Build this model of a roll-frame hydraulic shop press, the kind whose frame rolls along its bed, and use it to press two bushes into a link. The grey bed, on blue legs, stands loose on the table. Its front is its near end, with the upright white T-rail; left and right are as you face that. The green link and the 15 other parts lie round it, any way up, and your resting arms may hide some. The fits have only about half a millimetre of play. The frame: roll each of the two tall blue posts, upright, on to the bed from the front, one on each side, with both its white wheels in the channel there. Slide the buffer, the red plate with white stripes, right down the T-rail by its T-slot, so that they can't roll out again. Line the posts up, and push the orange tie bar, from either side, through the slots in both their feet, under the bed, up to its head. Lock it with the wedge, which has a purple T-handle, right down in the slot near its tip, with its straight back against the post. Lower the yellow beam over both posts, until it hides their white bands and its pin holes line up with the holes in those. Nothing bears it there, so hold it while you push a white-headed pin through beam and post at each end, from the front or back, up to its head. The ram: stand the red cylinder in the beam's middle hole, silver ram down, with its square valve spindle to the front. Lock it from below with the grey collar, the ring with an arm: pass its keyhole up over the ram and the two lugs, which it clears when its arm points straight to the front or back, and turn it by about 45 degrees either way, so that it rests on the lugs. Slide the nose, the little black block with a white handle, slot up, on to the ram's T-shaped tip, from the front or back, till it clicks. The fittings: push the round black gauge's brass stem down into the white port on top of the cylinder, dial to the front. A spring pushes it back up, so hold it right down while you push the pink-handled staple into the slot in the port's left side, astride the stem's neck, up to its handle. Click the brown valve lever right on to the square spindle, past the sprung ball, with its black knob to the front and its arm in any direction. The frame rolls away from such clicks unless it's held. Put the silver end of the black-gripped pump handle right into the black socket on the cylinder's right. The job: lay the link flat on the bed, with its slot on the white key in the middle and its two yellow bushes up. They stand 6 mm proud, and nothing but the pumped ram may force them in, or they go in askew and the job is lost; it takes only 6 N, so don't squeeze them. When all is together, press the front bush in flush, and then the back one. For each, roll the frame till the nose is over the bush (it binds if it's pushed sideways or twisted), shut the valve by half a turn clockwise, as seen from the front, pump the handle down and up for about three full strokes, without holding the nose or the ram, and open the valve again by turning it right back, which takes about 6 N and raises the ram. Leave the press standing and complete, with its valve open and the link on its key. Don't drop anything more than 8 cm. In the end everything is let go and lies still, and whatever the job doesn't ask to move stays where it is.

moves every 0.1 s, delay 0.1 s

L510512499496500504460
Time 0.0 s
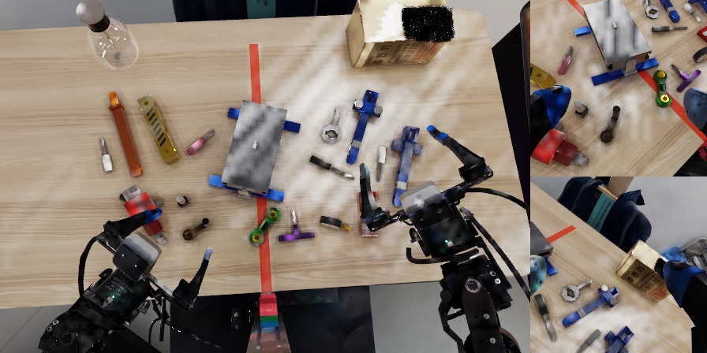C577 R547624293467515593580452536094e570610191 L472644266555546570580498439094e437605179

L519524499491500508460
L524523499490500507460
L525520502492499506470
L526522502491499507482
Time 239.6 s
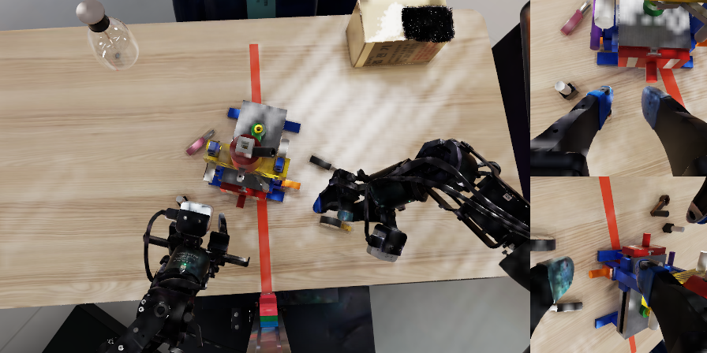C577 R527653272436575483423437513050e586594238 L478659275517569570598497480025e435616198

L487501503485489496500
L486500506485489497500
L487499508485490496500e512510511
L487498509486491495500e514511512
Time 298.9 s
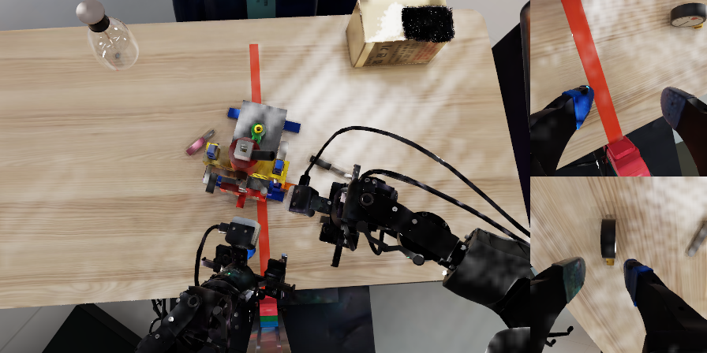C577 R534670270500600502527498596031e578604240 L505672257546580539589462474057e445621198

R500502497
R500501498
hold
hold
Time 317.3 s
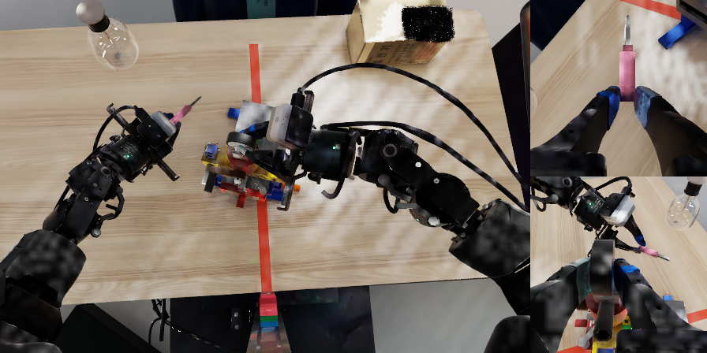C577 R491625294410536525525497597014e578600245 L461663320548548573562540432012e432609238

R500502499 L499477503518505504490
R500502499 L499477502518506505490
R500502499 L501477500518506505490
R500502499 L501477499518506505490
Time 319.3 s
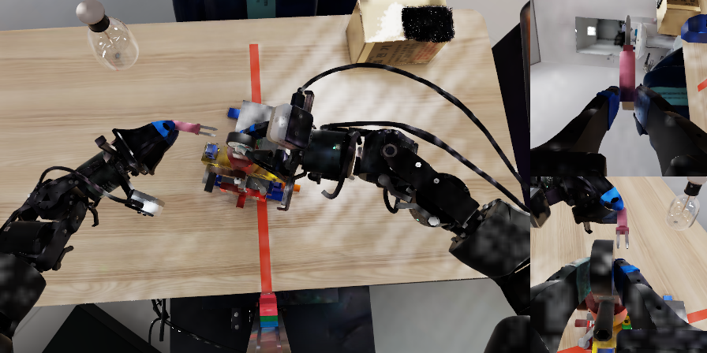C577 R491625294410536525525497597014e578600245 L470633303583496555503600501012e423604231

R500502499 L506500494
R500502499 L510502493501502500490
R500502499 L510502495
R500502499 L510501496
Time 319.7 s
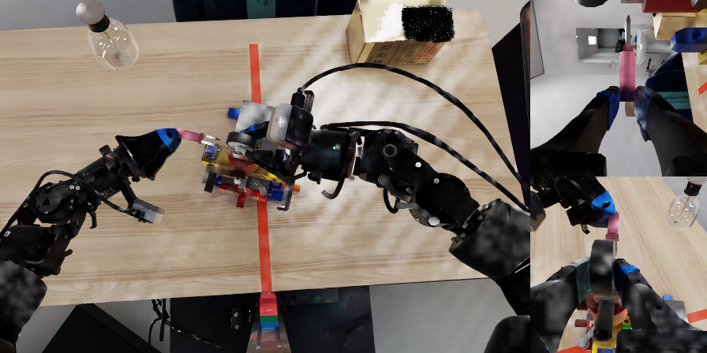C577 R491625294410536525525497597014e578600245 L471633301585497553501600504012e423605229

R500502499 L510500497
R500502499 L507500497e504507495
R500502499 L504501498e504507496
R500502499 L503500499
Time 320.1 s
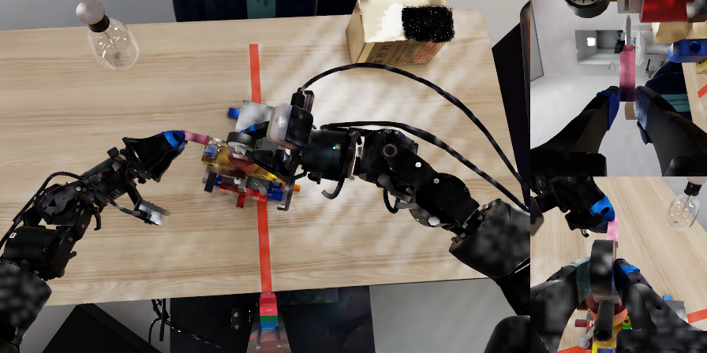C577 R491625294410536525525497597014e578600245 L473632301585497553500600505012e424606228

R500502499 L503501498
R500502499 L503501499
R500502499 L503501499
R500502499 L502500499
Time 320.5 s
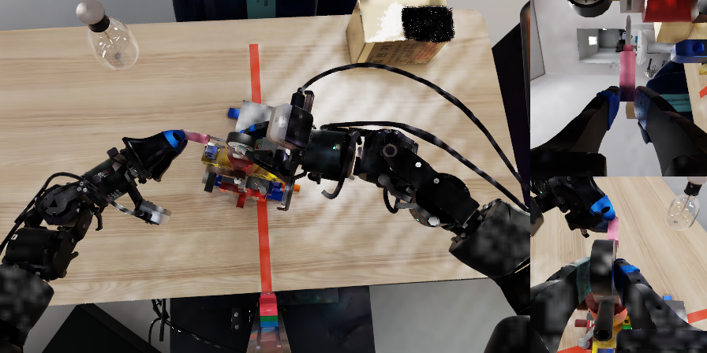C577 R491625294410536525525497597014e578600245 L474633300585496553501600505012e424607228

R500502499
R500502499
R500502499
R500502499 L499500500500499498490
R500502499 L502501499
R500502499 L506502497499499499490
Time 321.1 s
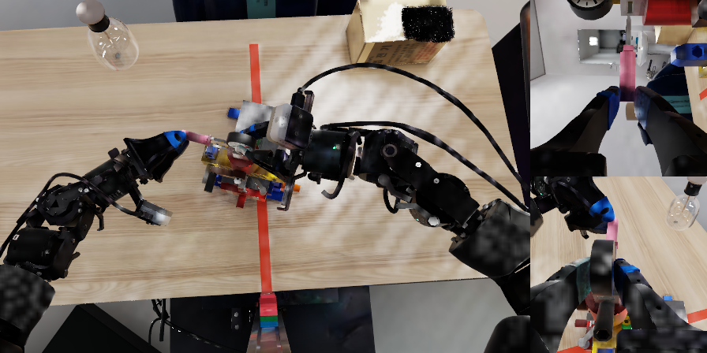C577 R491625294410536525525497597014e578600245 L474633300585496553502600505012e424607227

R500502499 L506501497
R500502499 L505500497e504506494
R500502499 L505502498e505508493
R500502499 L505499499
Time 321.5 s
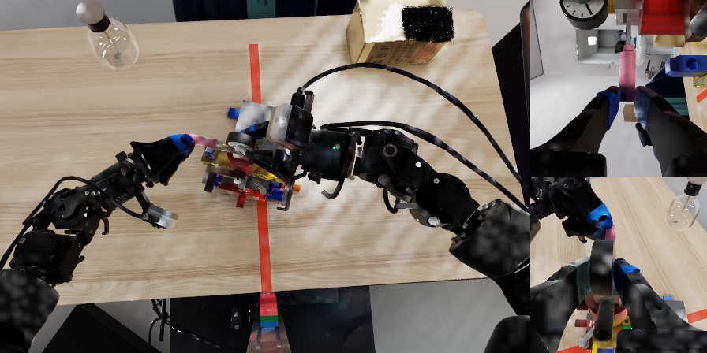C577 R491625294410536525525497597014e578600245 L476634299585497553501600504012e425608226

R500502499 L506500498
R500502499 L504499499
R500502499 L503499500
R500502499 L502499500
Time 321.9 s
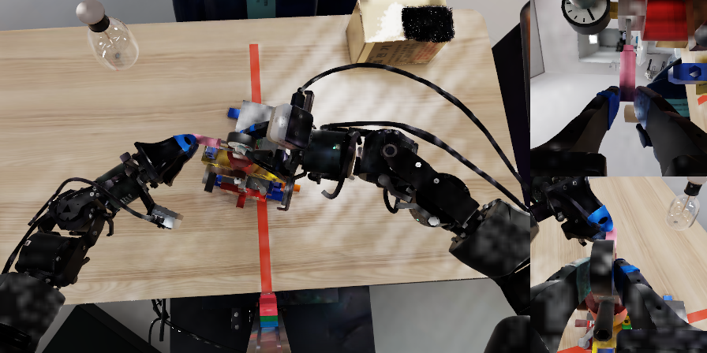C577 R491625294410536525525497597014e578600245 L477633299584496553502600504012e426609225

R500502499 L502499499e505506496
R500502499 L504500499e506507495
R500502499 L505501498
R500502499 L507500497
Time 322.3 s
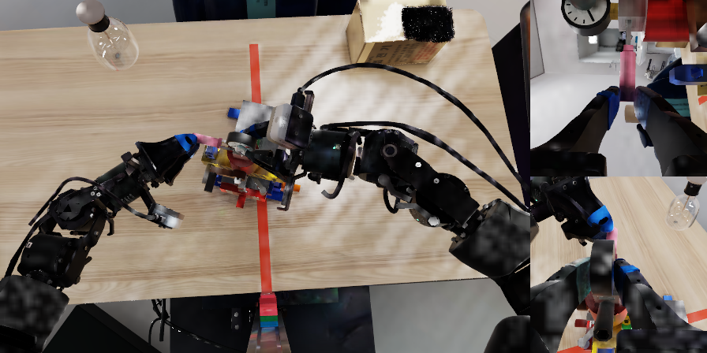C577 R491625294410536525525497597014e578600245 L478633299584496554502600504012e427611224

R500502499 L509500496
R500502498 L510500496
R499502498 L512500495
R499503498 L514500494500503500490
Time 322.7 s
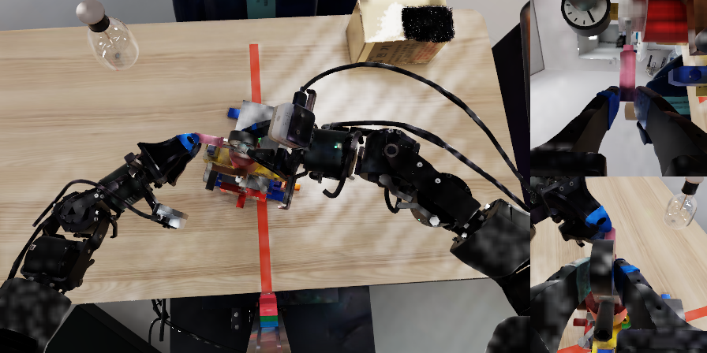C577 R492625295410536526527497596014e578600245 L479633299583496556502600504012e427611223

R498502497 L500500500500500500490
R498502496 L500500500
R498502496
R498503497
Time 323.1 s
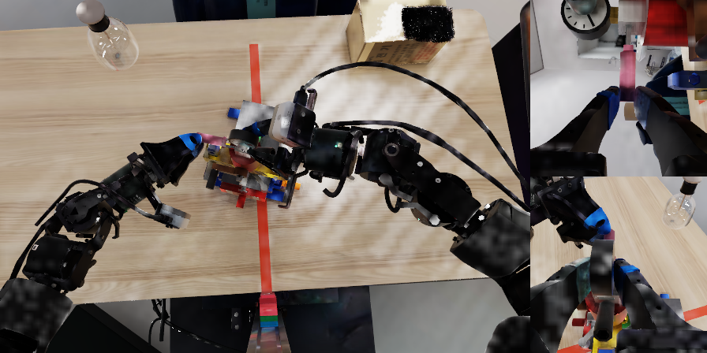C577 R492625295410536526527497596014e578600245 L479633299583496556502600504012e427611223

R498503496
R498502496
R498502497 L503500499
R498502496 L506500498500501501490
R498502496 L508500498499502501490
R499503496 L507500498
R499502497 L507501498
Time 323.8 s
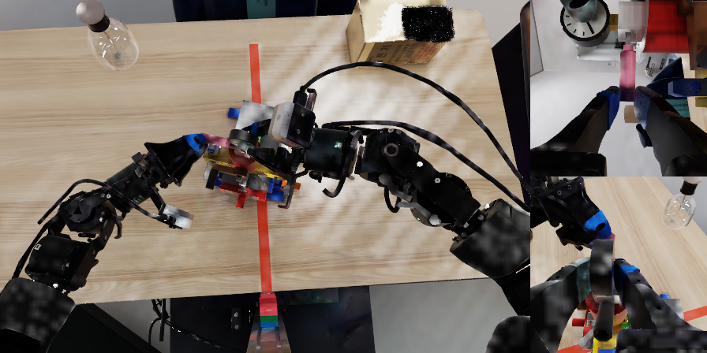C577 R492625295410536526527497596014e578600245 L481633299583497555501600503012e427611224

R499502497 L508501497499502501490
R498502497 L508501497
R499503497 L507502497e505505497
R499502497 L506502497e505506496
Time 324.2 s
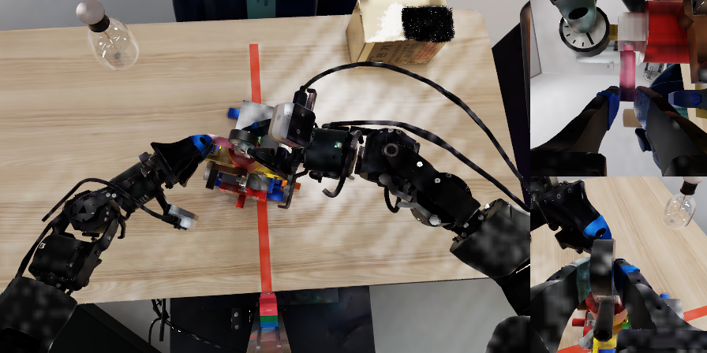C577 R492625295410536526527497596014e578600245 L483633299584498554500600503012e428612224

R499503496 L505502496
R498502496 L504502497
R498502496 L504501497
R498502496 L504501497
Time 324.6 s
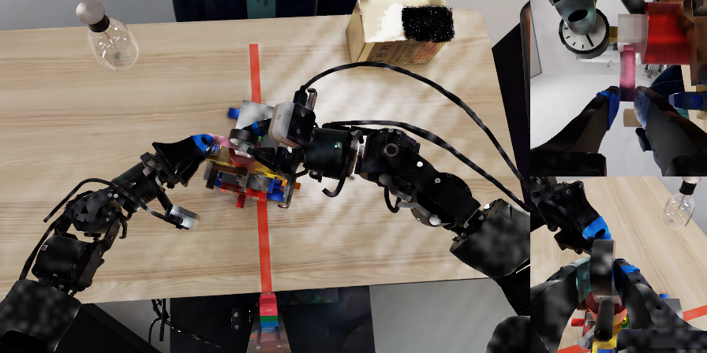C577 R492625295411536526527497596014e578600245 L484633299584498555500600503012e428613223

R498502496 L504501497
R498502496 L504501497
R498502496 L504501497
R498502496 L503501497
R499501498 L502501498
R500501499500500500490 L501500499500500500490
R499501499500500500515 L501500500500500500515
R499501498500500500515 L501500499500500500515
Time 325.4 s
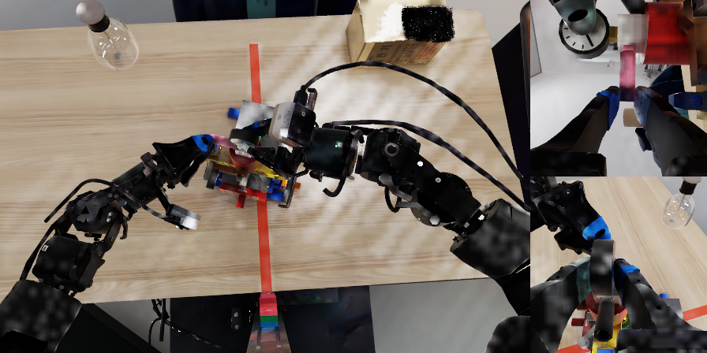C577 R492626295411536526527497596015e578600245 L484633299584498555500600503013e429613223

R499499498500499501512 L500500500500500500512
R497491502501500503500 L496499503
R497490503501500503500 L496499504
R498492501 L496499503
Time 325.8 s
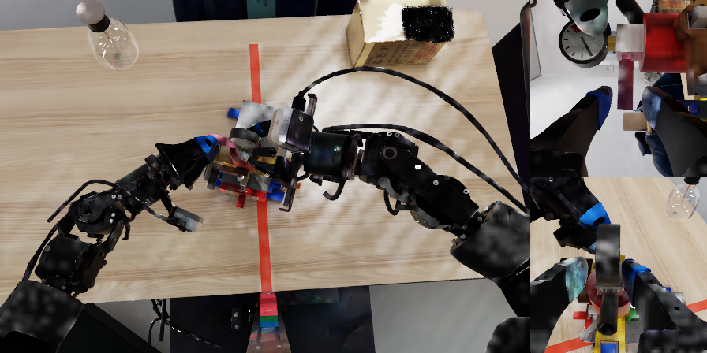C577 R493628294412539526527497596028e578600245 L485633298585498553500600503026e429613223

R498494501 L497500502
R512490496 L489500496
R525486491 L481500491
R524490494 L484502491
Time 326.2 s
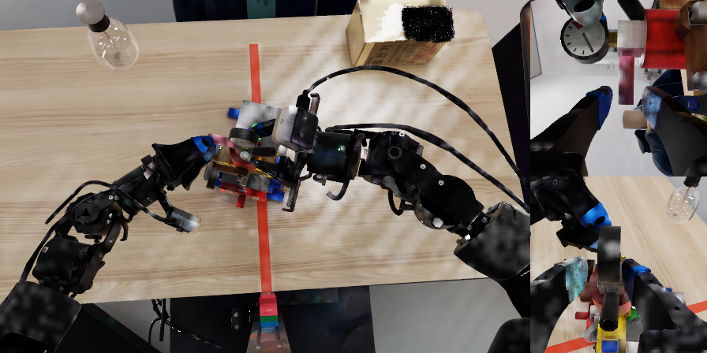C577 R495626294411538525526498596028e580599244 L483633297584498554501600503026e428612222

R521494498498501495500 L484502491
R522494497496502492500 L481500488
R527496502496503487500 L485501492
R527500504495504484500 L493502496e501503493
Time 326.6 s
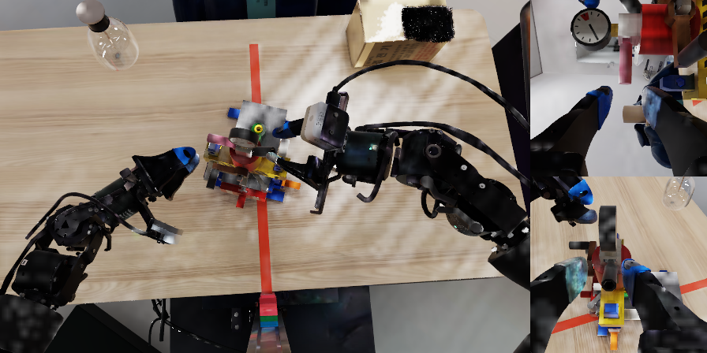C577 R504624293415546525528500596028e585593241 L477634293584498554500600503026e425610219

R526506505494504482500e505483503 Le505506495
R526511505494504482500e503486505
R526521505494503482500 L502501499
R526526505493504483500
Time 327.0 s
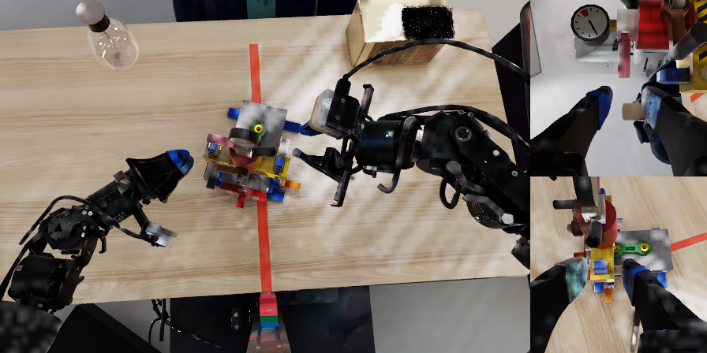C577 R514627294429566525532499595028e587588241 L475634293584498554500600503026e425611217

R517519503495503490500
R513519503496502492500
R516527503495502489500
R517530502495503488500
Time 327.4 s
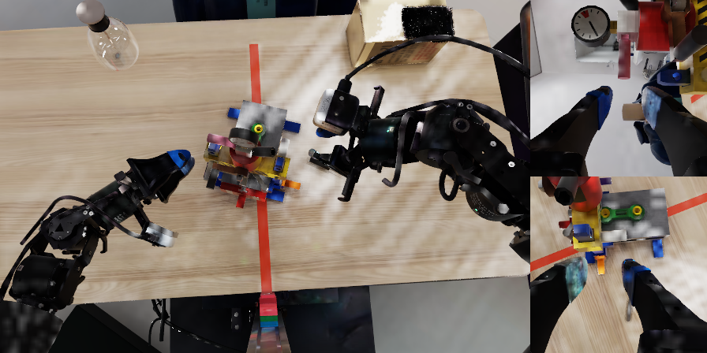C577 R522638296444580522537500593028e585588243 L476634293584498554500600503026e426611217

R515530501495503489500 Le504505497
R515533501495502489500e491515504 Le505505496
R516538501494502489500e489518504
R508524499496502495500 L501501498
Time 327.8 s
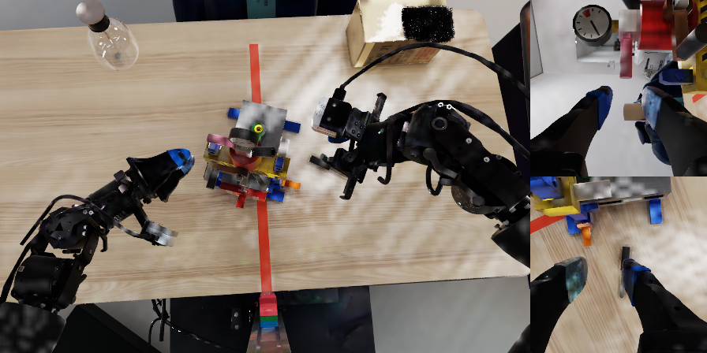C577 R528648297457588520539498592028e583591245 L476633293584498554500600503026e427612216

R508524499496502495500
R511530500496502492500
R512534500495502491500
R507525498496501494500
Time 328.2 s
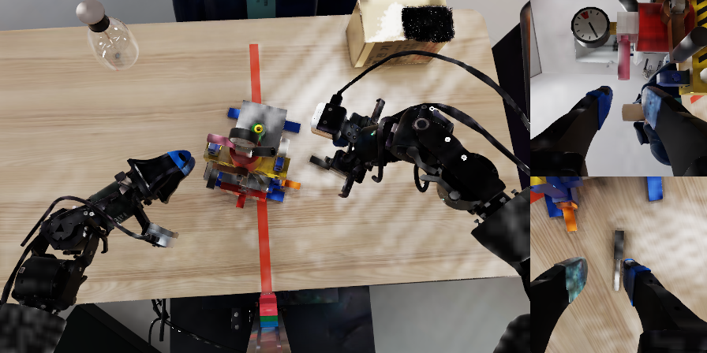C577 R531658299466592518541498591028e580595247 L476634292584498554500600503026e427612216

R506520499497501496500
R506519499498501496500
R506519498498501496500e492512500
R504516498498501497500e492511499 Le504504498
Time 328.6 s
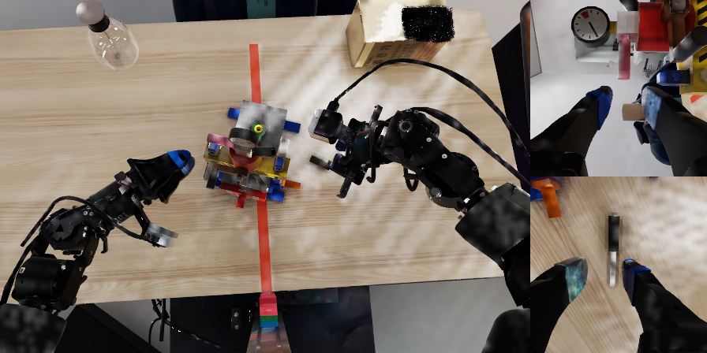C577 R534666299473595515542497591028e577598248 L476634292584498554500600503026e427612216

R502513498497501499500 Le505505498
R503511498498501498500
R503509499
R503509498499500498500
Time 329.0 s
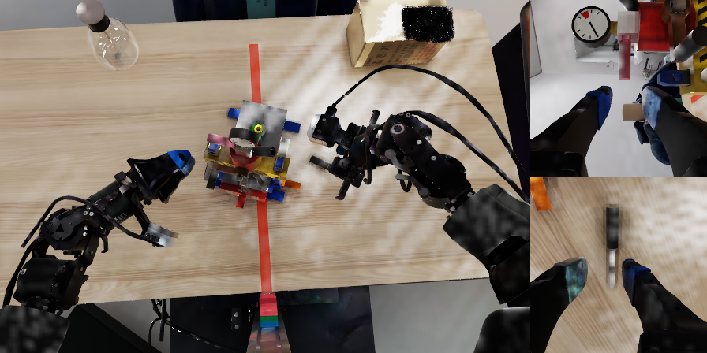C577 R536671299476596514543498590028e574600249 L476633292584498554500600503026e428613215

R503509499
R502509499498501498500
R501506498
R500503498
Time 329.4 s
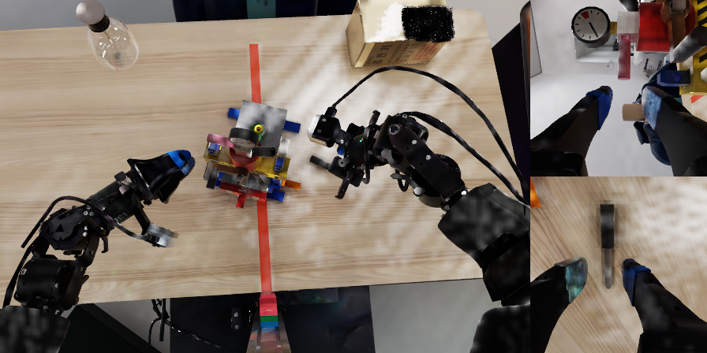C577 R536673299478597514544497590028e573601249 L476634292584498554500600503026e428613215

R501502498
R502502498
R501502498
R501501499
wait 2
